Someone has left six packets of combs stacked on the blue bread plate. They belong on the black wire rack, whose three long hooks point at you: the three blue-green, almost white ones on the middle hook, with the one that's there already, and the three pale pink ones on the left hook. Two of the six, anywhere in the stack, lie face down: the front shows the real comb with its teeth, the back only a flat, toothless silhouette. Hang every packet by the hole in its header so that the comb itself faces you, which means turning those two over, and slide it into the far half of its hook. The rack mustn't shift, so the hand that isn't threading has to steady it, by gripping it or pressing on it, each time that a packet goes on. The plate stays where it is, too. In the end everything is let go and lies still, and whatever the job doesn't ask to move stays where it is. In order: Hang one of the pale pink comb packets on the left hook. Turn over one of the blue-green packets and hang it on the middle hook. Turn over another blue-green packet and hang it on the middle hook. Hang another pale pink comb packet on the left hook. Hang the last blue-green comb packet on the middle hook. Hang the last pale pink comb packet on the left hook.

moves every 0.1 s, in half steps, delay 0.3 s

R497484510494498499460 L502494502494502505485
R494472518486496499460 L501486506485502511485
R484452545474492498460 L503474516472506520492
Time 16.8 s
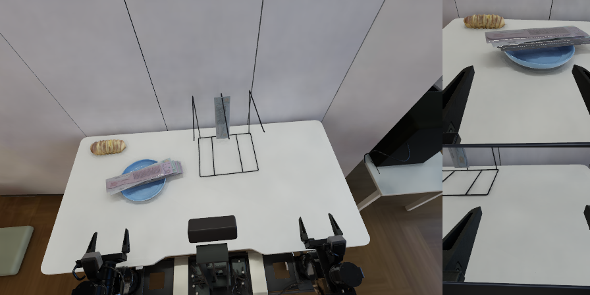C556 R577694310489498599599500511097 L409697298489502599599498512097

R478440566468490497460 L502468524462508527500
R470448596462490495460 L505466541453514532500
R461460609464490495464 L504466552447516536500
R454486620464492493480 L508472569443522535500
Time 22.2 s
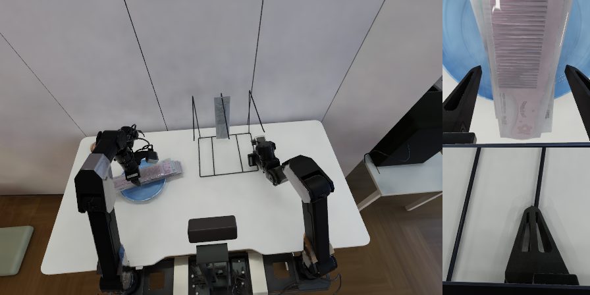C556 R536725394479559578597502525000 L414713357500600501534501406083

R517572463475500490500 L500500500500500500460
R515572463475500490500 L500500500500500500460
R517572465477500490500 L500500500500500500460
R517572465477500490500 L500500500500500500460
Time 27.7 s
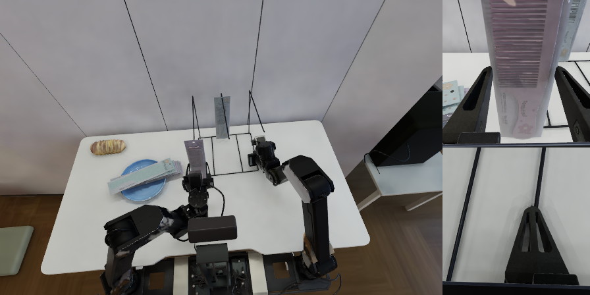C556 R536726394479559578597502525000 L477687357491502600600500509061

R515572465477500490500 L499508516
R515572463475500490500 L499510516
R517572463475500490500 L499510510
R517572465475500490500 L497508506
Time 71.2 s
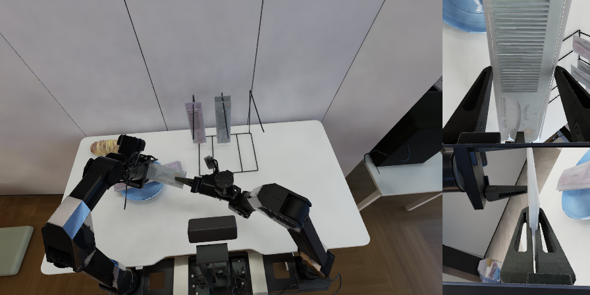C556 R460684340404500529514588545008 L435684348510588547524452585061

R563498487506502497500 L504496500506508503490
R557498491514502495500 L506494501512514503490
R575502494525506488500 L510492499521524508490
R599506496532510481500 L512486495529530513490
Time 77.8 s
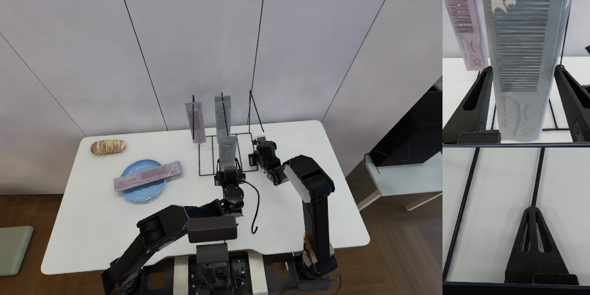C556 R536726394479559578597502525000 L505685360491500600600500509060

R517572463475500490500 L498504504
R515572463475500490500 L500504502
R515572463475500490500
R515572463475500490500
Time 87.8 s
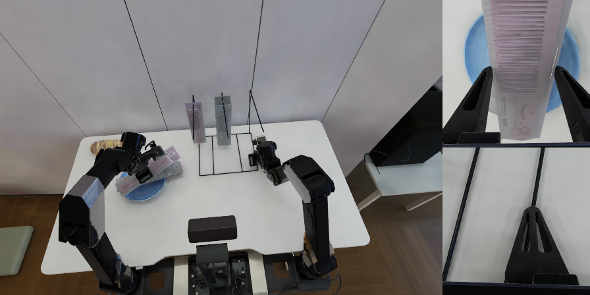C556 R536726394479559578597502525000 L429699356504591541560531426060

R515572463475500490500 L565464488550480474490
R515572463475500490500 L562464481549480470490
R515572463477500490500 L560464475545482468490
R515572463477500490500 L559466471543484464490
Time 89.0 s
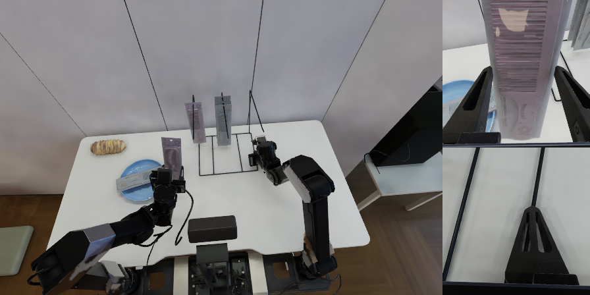C556 R536726394479559578597502525000 L459677348500516599600506499060

R515572463475500490500 L565554538504496504490
R515572463475500490500 L537538533
R515572463475500490500 L520524528
R515572463475500490500 L506512521
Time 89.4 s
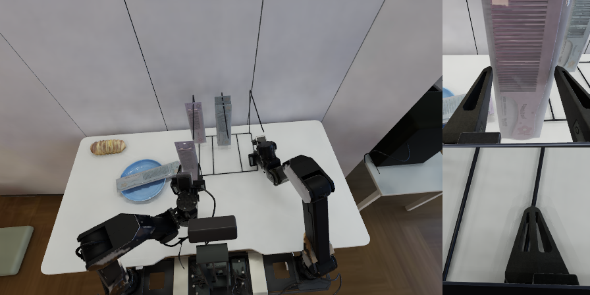C556 R536726394479559578597502525000 L473681352494503600600499506060

R515572463475500490500 L501504516
R515572463475500490500 L499500512
R515572463475500490500 L499498508
R515572463475500490500 L497496506
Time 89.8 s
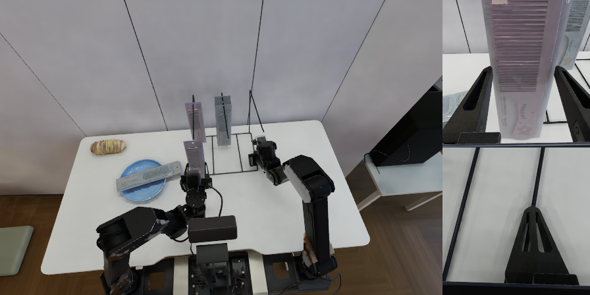C556 R536726394479559578597502525000 L477685356494503600600500506060

R515572463475500490500 L498496504
R517572463475500490500 L498496502
R515572463475500490500 L500496502
R515572463475500490500 L500496502
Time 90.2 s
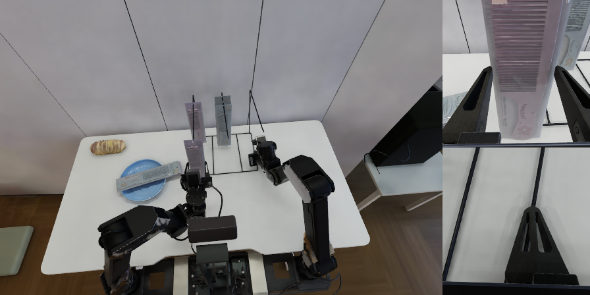C556 R536726394479559578597502525000 L477685357494503600600500506060

R515572463475500490500 L500496502
R517572463475500490500
R515572463477500490500
R515572463477500490500
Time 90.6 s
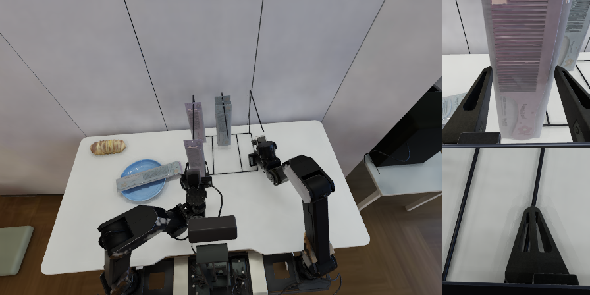C556 R536726394479559578597502525000 L477685357493503600600500507060

R515572463475500490500
R515572463475500490500
R515572463475500490500
R515572463475500490500 L499504506
R515572463475500490500 L499506512
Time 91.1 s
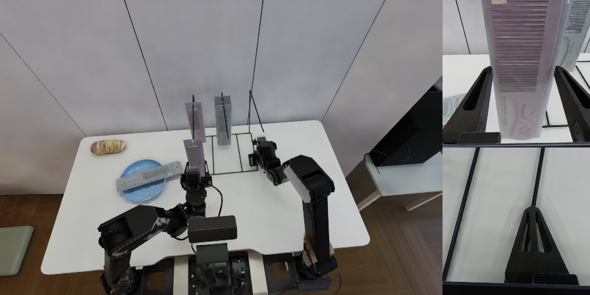C556 R536726394479559578597502525000 L477685357493503600600499507060

R515572463475500490500 L499508516
R515572463475500490500 L499508514
R517572463475500490500 L499508514
R515572463475500490500 L499508516
R515572463475500490500 L499508516
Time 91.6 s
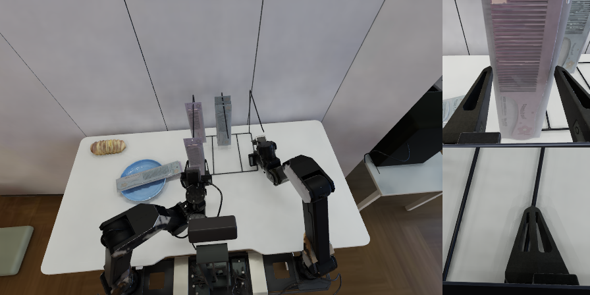C556 R536726394479559578597502525000 L476686359493503600600499507060

R515572463475500490500 L499506514
R515572463475500490500 L499504508
R515572463475500490500 L500502504
R515572463475500490500
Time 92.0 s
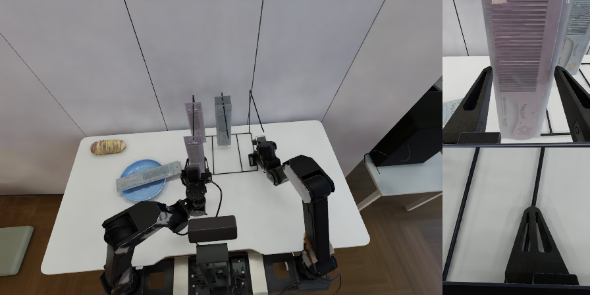C556 R536726394479559578597502525000 L476686362493503600600499507060

R515572463475500490500
R515572463477500490500
R517572463477500490500
R515572463475500490500
R515572463475500490500
R515572463475500490500
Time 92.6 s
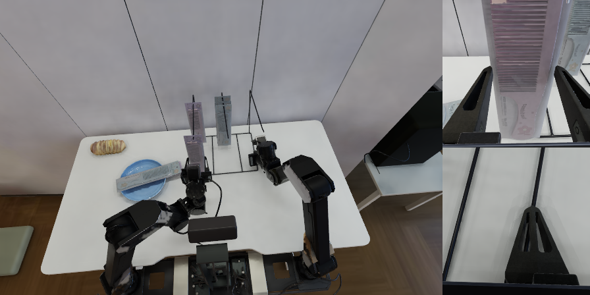C556 R536726394479559578597502525000 L476687363493503600600499507060

R515572463475500490500 L501502506
R515572463475500490500 L501504512
R515572463475500490500 L498506518
R517572463475500490500 L498508518
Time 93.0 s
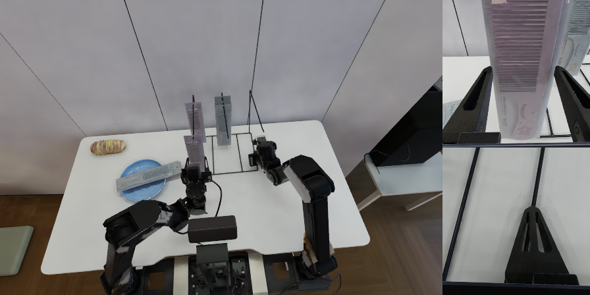C556 R536726394479559578597502525000 L476687363493503600600499507060

R515572463475500490500 L498506520
R515572463475500490500 L498506520498498502490
R515572463475500490500 L495504530
R515572463475500490500 L495502538
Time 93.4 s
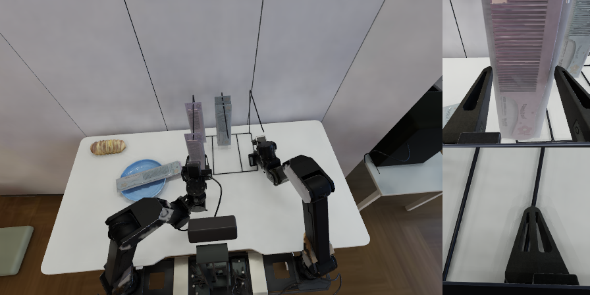C556 R536726394479559578597502525000 L476688366494503600600499506060

R515572463475500490500 L494500552
R515572463475500490500 L493502562
R515572463475500490500 L492502568
R515572463475500490500 L490504567
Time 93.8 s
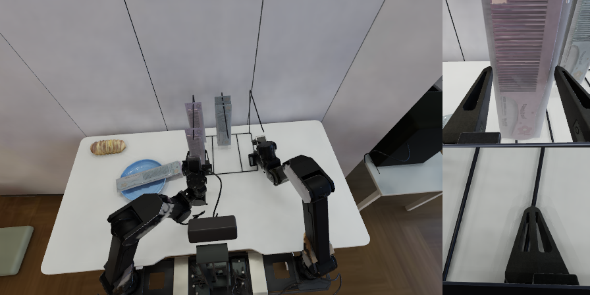C556 R536726394479559578597502525000 L476687372493503600600499507060

R515572463477500490500 L492504566
R517572463477500490500 L492504566
R515572463475500490500 L493504560
R515572463475500490500 L494504552
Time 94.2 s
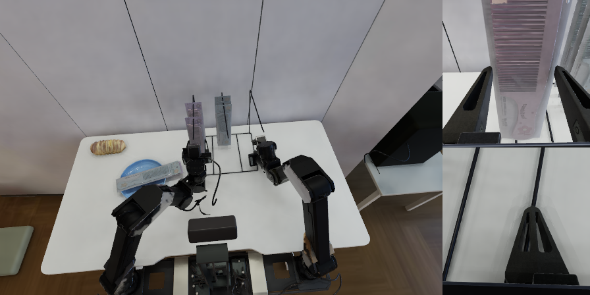C556 R536726394479559578597502525000 L475687384493503600600499507060

R515572463475500490500 L495504536
R515572463475500490500 L496504526
R515572463475500490500 L499504512
R515572463475500490500 L499504506
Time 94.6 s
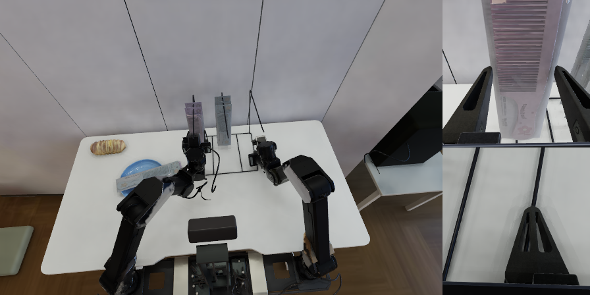C556 R536726394479559578597502525000 L474686394493503600600499507060

R515572463475500490500
R515572463475500490500
R515572463475500490500
R515572463475500490500
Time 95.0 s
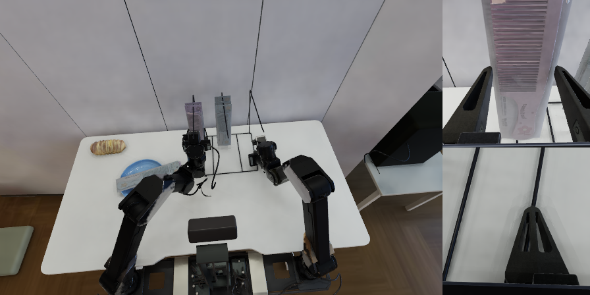C556 R536726394479559578597502525000 L474686397493503600600500507060

R515572463475500490500
R515572463475500490500
R517572463475500490500 L500500498500500500523
R515572463475500490500 L500500496500500500523
R515572463475500490500 L502502478500500500520
R515572463475500490500 L505502460
R515572463475500490500 L502504428495504508500
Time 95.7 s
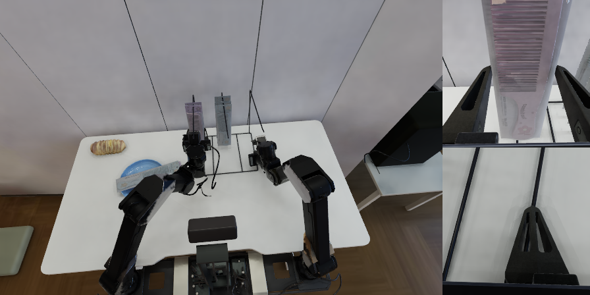C556 R536726394479559578597502525000 L474687397493503600600500507071

R515572463475500490500 L505500398493506513500
R515572463475500490500 L483500398483512529500
R517572463475500490500 L466498409476518540500
R515572463477500490500 L447500437470518544500
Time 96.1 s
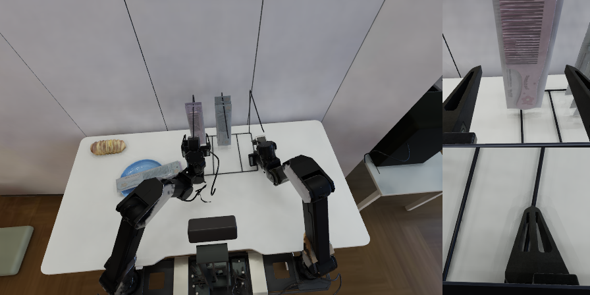C556 R536726394479559578597502525000 L473689391492505600600502508083

R515572463475500490500 L441498463468516541500
R515572463475500490500 L431498480467516539500
R515572463475500490500 L429502484465518537500
R515572463475500490500 L425500482463520533500
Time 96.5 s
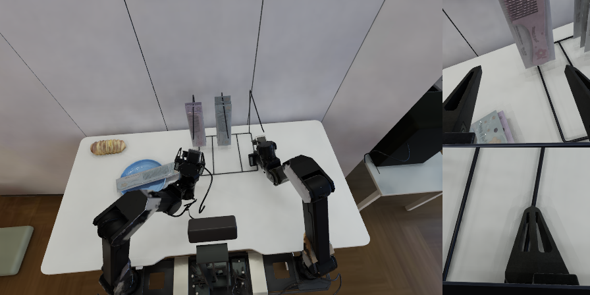C556 R536726394479559578597502525000 L469694375500521598595530494083

R515572463475500490500 L426498478461520529500
R515572463475500490500 L423500467458520526500
R515572463475500490500 L423500461456522524500
R515572463475500490500 L426500455454520520500
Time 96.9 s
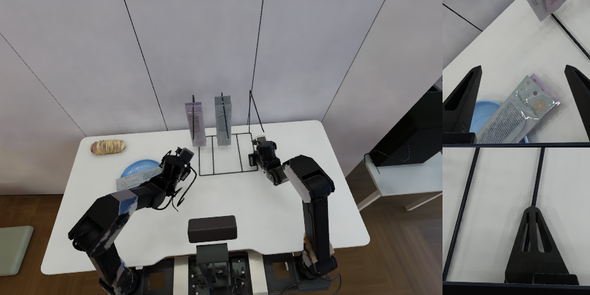C556 R536726394479559578597502525000 L456699370504551586577552465083

R517572463475500490500 L428500456452520516500
R515572463477500490500 L431504462451520514500
R515572463477500490500 L432508470449518514500
R515572463475500490500 L436526493444516515500
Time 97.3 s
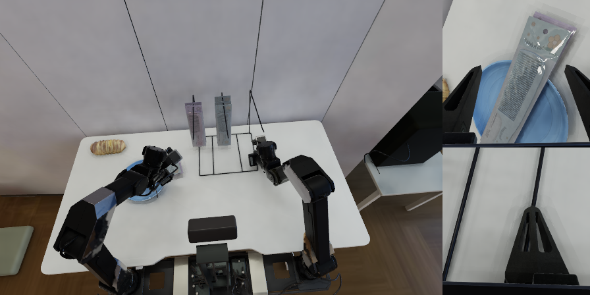C556 R536726394479559578597502525000 L442702361506578562559548435083

R515572463475500490500 L441542511442516515500
R515572463475500490500 L448554520447514511500
R515572463475500490500 L457562514451510508500
R517572463475500490500 L473564514463506505500
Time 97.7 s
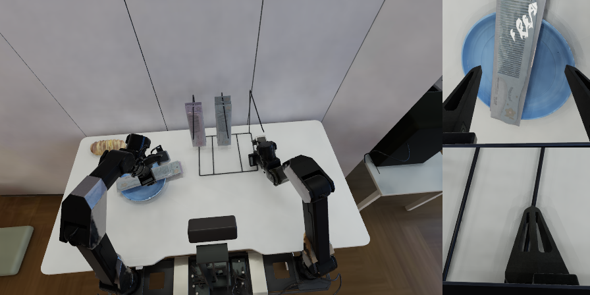C556 R536726394479559578597502525000 L430702355504595532542527414083

R515572463475500490500 L485566515474504502500
R515572463475500490500 L495556512484502501500
R517572463475500490500 L497544510492498501500
R515572463475500490500 L501530508
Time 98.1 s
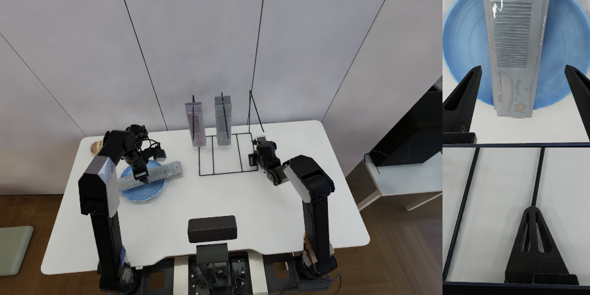C556 R536726394479559578597502525000 L423710358500600506535505406083

R515572463475500490500 L502520504
R515572463475500490500 L500514500
R515572463475500490500 L502512500
R517572463475500490500 L502508500
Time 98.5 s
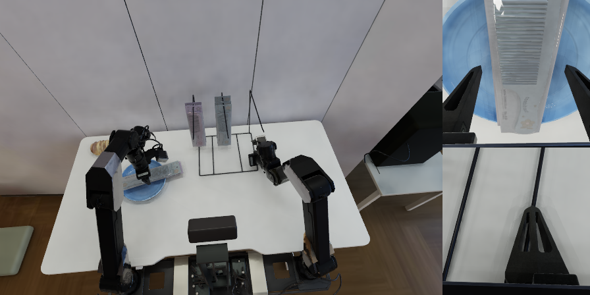C556 R536726394479559578597502525000 L422717360500600502534502406083

R515572463475500490500 L500508498
R515572463475500490500 L500506498
R515572463475500490500 L500504498
R515572463477500490500
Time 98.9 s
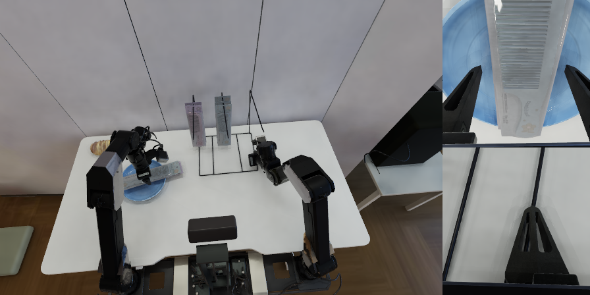C556 R536726394479559578597502525000 L422718361500600502534501406083

R515572463475500490500
R515572463475500490500
R515572463475500490500
R515572463475500490500
R515572463475500490500
R517572463475500490500 L502502500500502500476
R515572463475500490500 L502500500500502500476
R515572463475500490500 L500500500500502500460
